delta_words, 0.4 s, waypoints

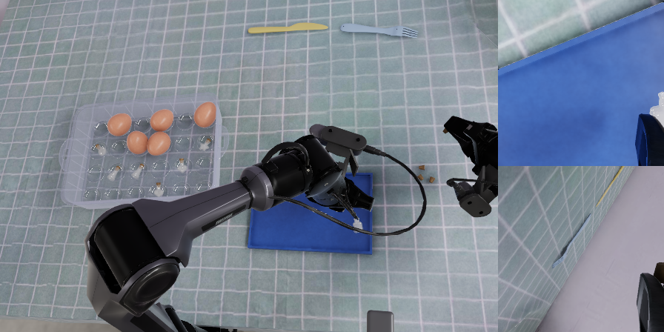R 174 723 352, -51 36 78, -49 -87 8, 7. L -19 807 282, 11 98 13, 89 -4 -46, 14. Camera 863, -19 90 39, 98 21 0

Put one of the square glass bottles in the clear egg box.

R left 160 down 15 near 27 tipnear 1 ccw 24 tipleft 2 close 5 L left 60 up 33 near 25 tipaway 12 cw 2 tipright 16 close 4
